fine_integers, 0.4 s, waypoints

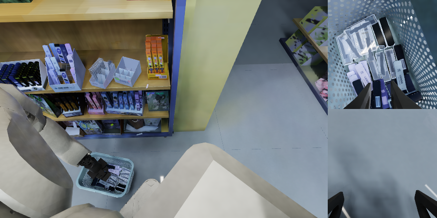R 473 -328 52, 77 -6 -63, 3 -99 13, 89. L 23 461 157, 3 -37 -93, -99 -10 0, 24. Base. Head 40 58. Camera 106 86 1156, 41 35 -84, 65 -76 0
47330,-32755,5179,27437,1299,12980,8899,2345,46147,15727,21224,-19147,4006,2435,0,0,0,7029,10163

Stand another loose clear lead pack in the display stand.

47324,-32755,5201,27441,1291,12971,8892,2417,46551,13227,21476,-18951,4100,2383,0,0,-2,7029,10163
